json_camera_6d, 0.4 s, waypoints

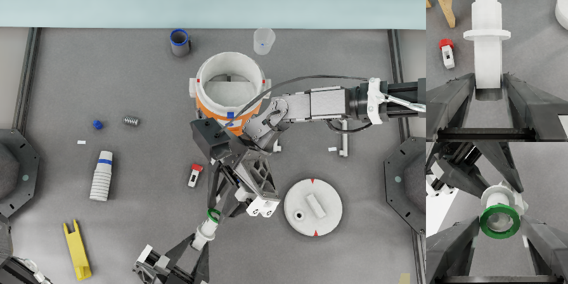R 7 116 635, -49 80 35, -44 -58 69, 33. L -27 181 680, 42 -66 62, 84 55 1, 23. Camera 810, 0 -28 -96
{"right": {"position": [0.007, 0.116, 0.635], "rotation": [-0.748, -0.186, -0.638, -0.443, -0.576, 0.687], "gripper": 0.033}, "left": {"position": [-0.027, 0.181, 0.680], "rotation": [0.349, -0.518, -0.781, 0.837, 0.547, 0.011], "gripper": 0.023}}

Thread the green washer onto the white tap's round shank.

{"right": {"position": [0.004, 0.123, 0.634], "rotation": [-0.752, -0.188, -0.632, -0.435, -0.579, 0.690], "gripper": 0.000}, "left": {"position": [-0.027, 0.181, 0.680], "rotation": [0.345, -0.516, -0.784, 0.837, 0.546, 0.009], "gripper": 0.000}}
